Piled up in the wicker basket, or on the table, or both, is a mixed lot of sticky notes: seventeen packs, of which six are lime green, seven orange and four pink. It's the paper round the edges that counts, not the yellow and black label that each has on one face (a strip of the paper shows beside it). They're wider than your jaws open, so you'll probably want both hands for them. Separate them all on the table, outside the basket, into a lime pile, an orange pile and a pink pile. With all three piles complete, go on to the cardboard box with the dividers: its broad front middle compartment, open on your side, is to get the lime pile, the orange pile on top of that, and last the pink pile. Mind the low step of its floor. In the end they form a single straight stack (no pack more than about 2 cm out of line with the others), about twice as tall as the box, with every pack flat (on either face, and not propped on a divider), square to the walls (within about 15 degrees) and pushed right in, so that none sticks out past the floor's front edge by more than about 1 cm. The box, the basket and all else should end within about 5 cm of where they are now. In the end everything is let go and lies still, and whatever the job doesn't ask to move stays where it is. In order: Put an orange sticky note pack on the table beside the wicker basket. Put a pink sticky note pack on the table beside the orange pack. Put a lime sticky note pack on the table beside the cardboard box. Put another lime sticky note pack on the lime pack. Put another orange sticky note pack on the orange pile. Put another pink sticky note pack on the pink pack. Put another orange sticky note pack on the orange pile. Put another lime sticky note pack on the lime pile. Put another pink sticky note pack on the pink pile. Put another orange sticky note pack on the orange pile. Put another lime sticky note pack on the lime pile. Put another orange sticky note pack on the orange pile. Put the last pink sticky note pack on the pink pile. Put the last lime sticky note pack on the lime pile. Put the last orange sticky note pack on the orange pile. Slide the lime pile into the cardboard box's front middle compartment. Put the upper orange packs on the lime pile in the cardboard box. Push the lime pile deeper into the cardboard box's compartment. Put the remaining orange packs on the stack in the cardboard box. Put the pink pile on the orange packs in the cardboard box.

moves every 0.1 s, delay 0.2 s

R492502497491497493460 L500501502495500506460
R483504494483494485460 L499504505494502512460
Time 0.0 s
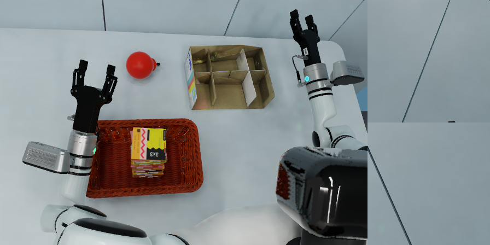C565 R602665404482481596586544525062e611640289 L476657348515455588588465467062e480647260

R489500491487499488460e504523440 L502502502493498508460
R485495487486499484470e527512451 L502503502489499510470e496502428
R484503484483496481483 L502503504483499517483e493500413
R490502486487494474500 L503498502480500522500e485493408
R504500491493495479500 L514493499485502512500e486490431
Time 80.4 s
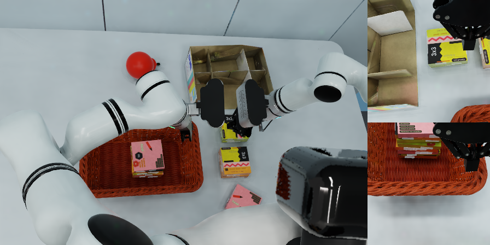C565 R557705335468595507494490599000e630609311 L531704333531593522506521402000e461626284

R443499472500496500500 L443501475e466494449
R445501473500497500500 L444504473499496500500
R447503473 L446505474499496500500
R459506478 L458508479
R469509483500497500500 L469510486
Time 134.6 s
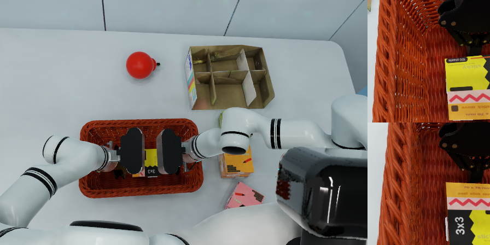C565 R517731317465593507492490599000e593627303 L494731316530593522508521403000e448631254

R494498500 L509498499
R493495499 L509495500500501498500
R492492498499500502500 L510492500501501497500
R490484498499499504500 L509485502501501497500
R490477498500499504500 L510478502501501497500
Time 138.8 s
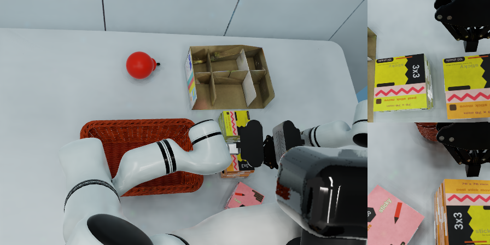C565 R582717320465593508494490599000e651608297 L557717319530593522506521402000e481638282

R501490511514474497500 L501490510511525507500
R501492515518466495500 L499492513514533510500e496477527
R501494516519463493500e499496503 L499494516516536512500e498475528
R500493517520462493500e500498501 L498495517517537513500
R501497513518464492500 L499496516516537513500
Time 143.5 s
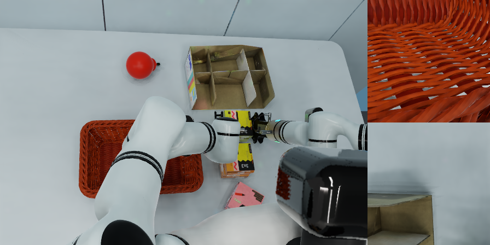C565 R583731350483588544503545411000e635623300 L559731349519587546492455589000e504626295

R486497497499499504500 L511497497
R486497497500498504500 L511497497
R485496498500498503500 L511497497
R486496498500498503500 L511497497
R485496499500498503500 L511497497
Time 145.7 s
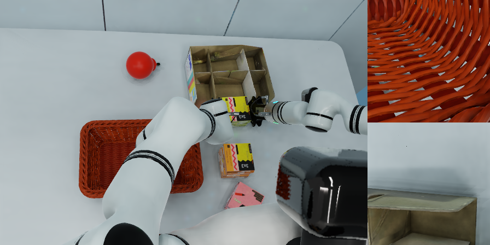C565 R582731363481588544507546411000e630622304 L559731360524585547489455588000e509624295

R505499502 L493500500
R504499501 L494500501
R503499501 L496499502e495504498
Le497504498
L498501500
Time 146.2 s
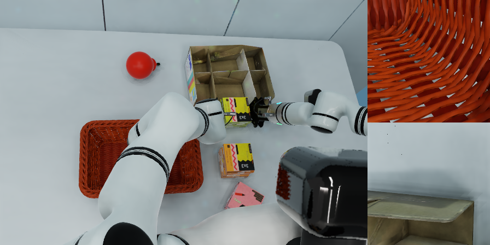C565 R583732362478587543506545411000e632621303 L558731360526585546489455589000e507623297

hold
hold
R501500491503502499500 L502500491504500500500
R502501481506503497500 L503501481507501500500
R502506470506501496500 L503502476508504502500
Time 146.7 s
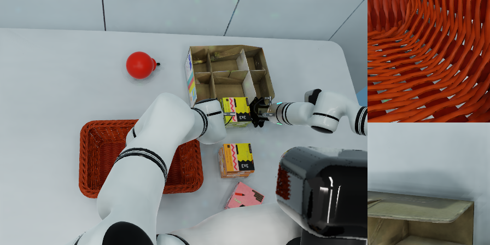C565 R583731362478587545505547412000e632622302 L558731360526584547487455588000e505624296

R501506471506502496500 L499501480508502502500e482522483
R497504482503501498500 L503501489505501501500e492516486
R491504491 L506503494
R489500498 L509500500
R487499498 L511498500
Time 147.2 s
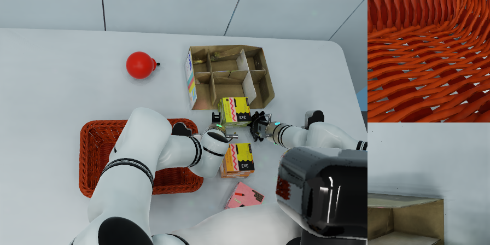C565 R584732353485583553506554416000e636632289 L560732351526579555490445583000e499630292

R488497499 L511496498
R488496499 L510495497
R487496503 L509496501
R486496508 L508497507
R486496513500499503500 L508497511
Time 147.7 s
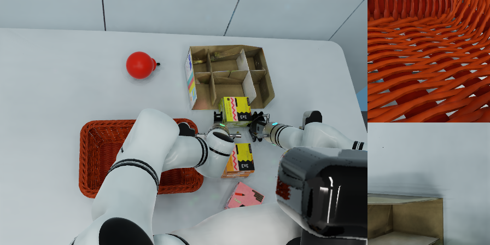C565 R584732353487584553506554416000e634633289 L560731352524579556490445583000e502630292

R486496515500499503500 L508497511
R486497515501498502500 L509498511
R486497515501498502500 L509498511
R486497512500498503500e491494513 L509497509
R486496511500498503500e492493512 L509497508
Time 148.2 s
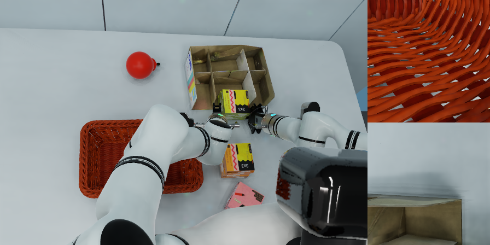C565 R583732360487584553505554416000e631631294 L559731359524579556489445583000e505628293

R492496508 L505499503
R498497504 L501501499
R501499501 L498502496
R504500501 L494502497e484508498
R505497492 L495498491e478509498
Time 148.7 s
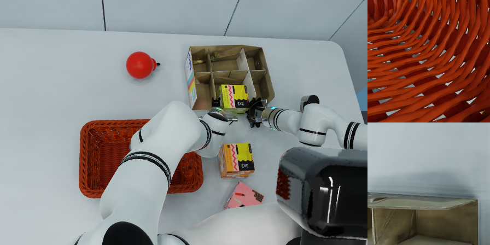C565 R582731364485583553505554416000e631629297 L559730362526579556490445583000e507625295

R506494484 L494496483
R504497488 L497497489
R503500497 L495499500
L498500502
hold
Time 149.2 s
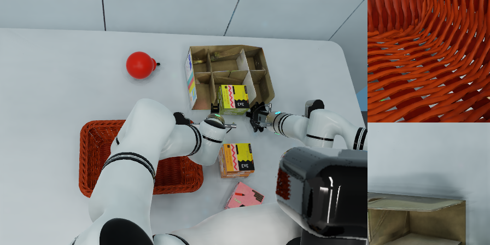C565 R584730359484583553505554416000e635629294 L558729357527579555490445583000e500627295

hold
R500488500 L500489500
R500477500 L500478500
R500465496499500500500 L498465497498500500500
R502457490498500499500 L496457492
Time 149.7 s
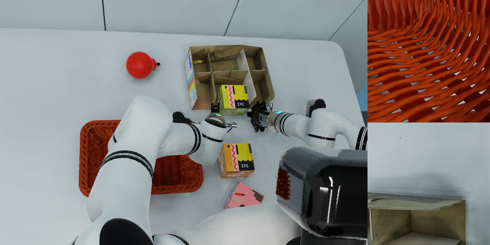C565 R584727359484583553505554416000e636627295 L558727356527579555490446583000e497626296

R502467473493499500500 L494468477495500500500e474488507
R503482458489499501500 L493483462491500500500e475497500
R504494450487500501500 L492497451488500500500
R504499448487500500500e510483503 L494500450489501500500
R504501447487500501500e508485503 L494502451489500500500
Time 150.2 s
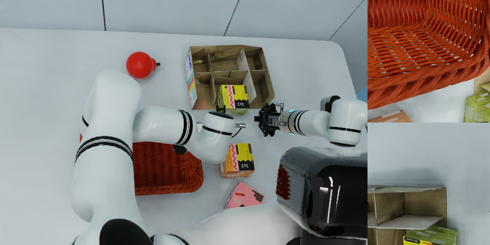C565 R583713345482589542505543410000e644617298 L558712343528585546491455589000e487619301

R502498452488499501500 L494503451489501500500e487509492
R502499461490500501500 L495502460491501500500e489510491
R502501467492500501500 L496502468492499499500
R502501483496500500500 L499501484496500500500
R501501494 L499500496
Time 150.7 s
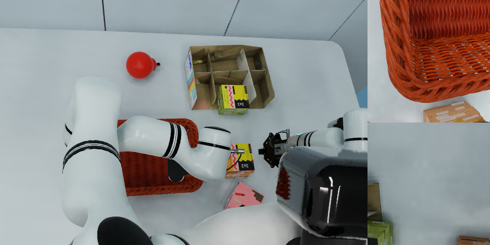C565 R584713321480595522504524403000e648612298 L555713319529591529492472596000e481621299

hold
hold
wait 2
R497507499 L503507500
R495514499 L505514500
R495523498 L504523500
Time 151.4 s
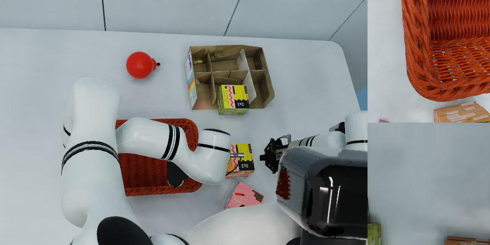C565 R584713318481596520504522402000e649612297 L555713316529592527492474596000e481622298

R496528498 L503528499
R497524497 L502524499e504517487
R497519498 L502519498e502515487
R494510498 L505510498
R492503498e496510494 L507503499
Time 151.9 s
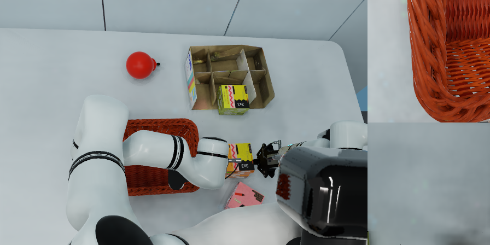C565 R583724318481596520504522402000e645619295 L557724317528592527493474596000e484627295

R491500498e496510494 L509499500
R491500497 L509498501
R488499496 L511497500
R486498497 L513496500
R486496497499499503500 L512494499
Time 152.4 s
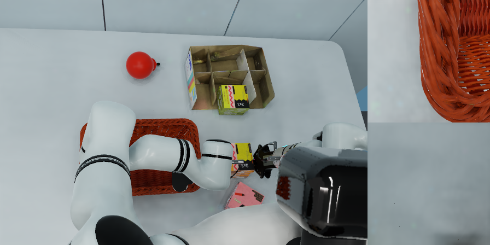C565 R581726318483596521504522402000e643623294 L558726317527593527492474596000e487629293

R486494497499499504500 L512493499500501497500
R487489498499499504500 L512488498500501496500
R487484499500499504500 L512483498500501496500
R486488500500499504500e501500499 L512487499500501497500
R487493499500499503500 L512493499501501497500
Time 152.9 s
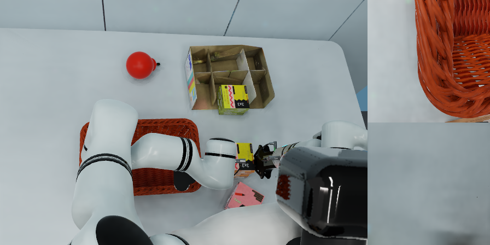C565 R582724318484597520504520402000e643622295 L558724317526593527492474596000e487629294

R487496497500499504500 L512495498500501497500
R486497497500499504500 L511496496500502497500
R486496498500499504500 L511496497500502497500
R486496498500499504500 L511496498500501497500
R486496497500499504500 L511496497500501497500
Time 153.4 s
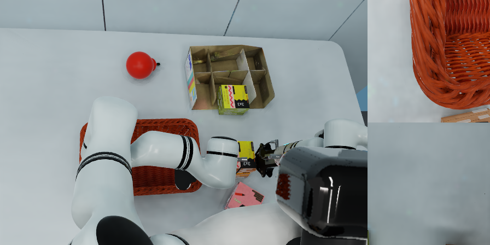C565 R582723318484597520504521402000e643622294 L558723317525593528492474596000e487628295

R486496498500499504500 L511496497500501497500
R486497497499499504500 L511496497500501497500
R486492500499499504500 L511491500500501497500
R486486504500499504500 L512486503500502497500
R487483516501498504500 L512483514501502497500
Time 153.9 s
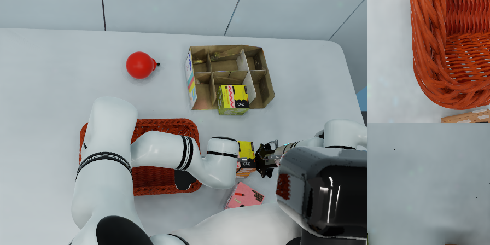C565 R582723318484597520504520402000e643622295 L558723317525593528491474596000e487627295

R487483523500498504500 L512483521502501497500
R486484533501499504500 L512484531503500497500
R487486537501499504500 L512487534503500496500
R487487538501499504500 L512487535503500496500
R487487537501499504500 L512488533502500497500e509485511
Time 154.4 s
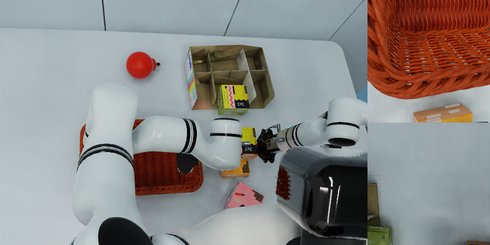C565 R582717328484597519505520402000e642616300 L559717328525592530492471595000e488623299

R487488537501499504500e487484517 L512488534503500497500e511485510
R487488537501499504500e486486516 L513487535503501497500
R487487538501499503500 L513488535503501497500
R487488539500500503500 L513488535503500497500
R486494533500500504500 L512494529502500497500
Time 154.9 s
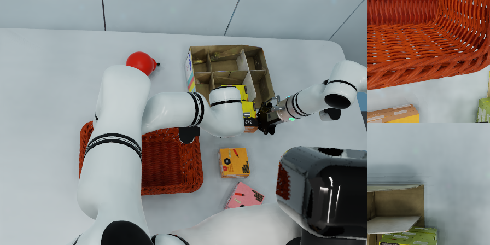C565 R582713347483597519507520402000e637609308 L559713346524591534491467594000e492617303

R487499528500500504500 L513499525502500497500
R487505517500500503500 L513504515501500497500
R487508510500501503500 L513506507501501497500
R486507507500500503500 L512506505500501497500
R485504509500500503500 L511504507500501497500
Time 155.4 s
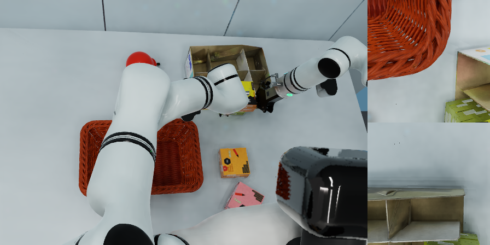C565 R583714361483597519508520402000e630609312 L559714360524590537490464593000e499616303

R485503507500500504500 L511503505500500497500
R486503503500500504500 L512503501500500497500
R492502501500500503500 L507501499500501497500
R497500501500500503500 L501500498500501497500
R501500501500501503500 L497500498
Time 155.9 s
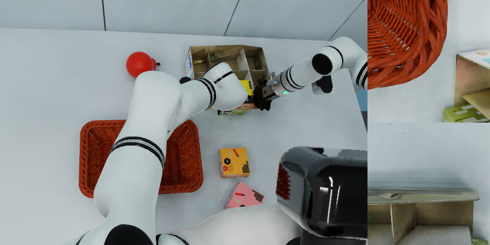C565 R583717364483597519508520402000e626612312 L559717363524590537490464593000e503618301

R505499502 L493500500
R504499502 L494500501
R503500501 L495501502e497496503
Le499495503
L500498502
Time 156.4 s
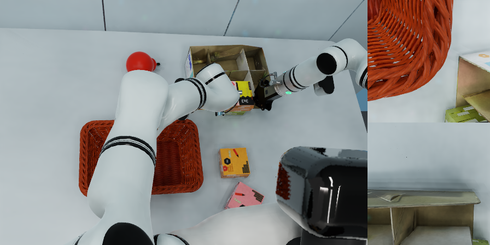C565 R583717364480596519507520402000e627612311 L558718362527589537490465593000e499618302

L498499502
hold
hold
hold
hold
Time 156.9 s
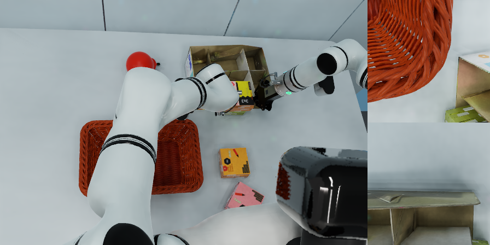C565 R583717364480596519507520402000e628612311 L558717362527589537490464593000e499617302

R502500495505499501500 L497496497503504504514
R503500489510499501500 L494492494506509507506
R507501480513498500500 L489488493508513511505
R506499479517497501500 L485485492509515514500
R505500476518497501500 L485484492511518517505
R504503473517498500500 L485484493512520518505
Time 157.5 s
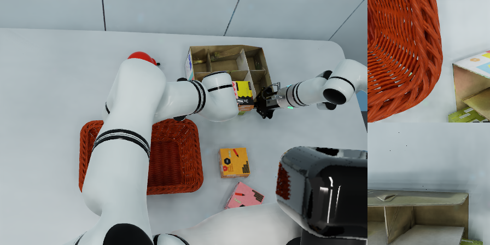C565 R584717360479592534506536407000e637613305 L555714358522589541507457590005e496614304

R495509479509500498500 L486492498513526522509
R485514486502502497500 L486500503514531526507e507505498
R478511496501502497500 L489503503512532527510e509511495
R477511496501502497500 L489508499510530527507
R477510497501502497500 L488508501510529529509
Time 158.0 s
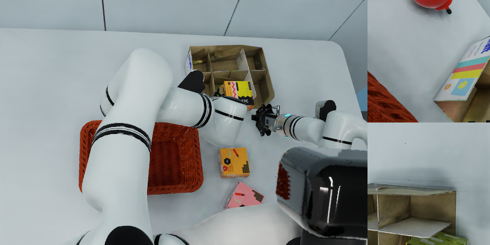C565 R583720352482584551507553415000e642626291 L547710357509584554564454561016e497610306

R477511496500502497500 L490505503510529530507
R479516499500501497500 L493511511508525525508e512519489
R480520502500501497500 L493518518506520522505e506528484
R487519504e476505506 L491521516503509511500
R491515505 L500520513
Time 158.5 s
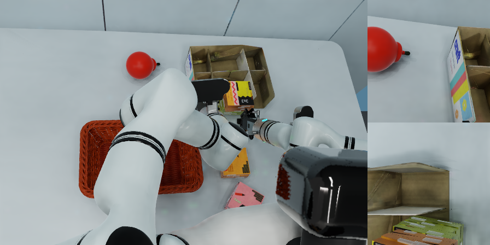C565 R574727352490585552507553416000e629634292 L541715361499575566599492511029e504615303

R497508510 L500511509500500500470
R496502513 L501504500499500500470e496511493
R495499515 L502502498499500500483e492511494
R496498516 L498501499
R496499516 L498501499
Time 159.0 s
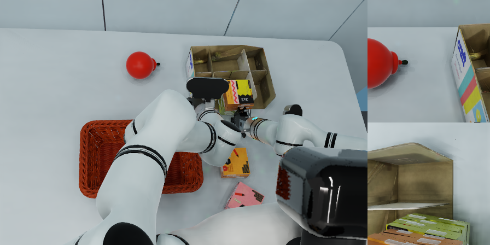C565 R572732356491585552507553415000e622634295 L540721366498574567600497506002e505622298

R496499516
R496498515 Le496507496
R496498515 Le495507495
R497498507 L499501499500500500518
R497498500 L499501499500500500518
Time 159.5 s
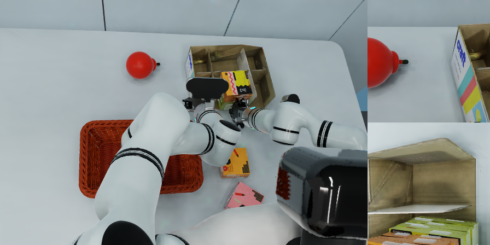C565 R571732363491585552507553415000e618633298 L540721366498574567600497506002e504624297

R499495490e508497501 L501494493500500500519
R502492483e514497500 L503487488500500500509
R504483481 L502480483501500500496
R505478480 L500475479501500500495
R504487488 L500484488
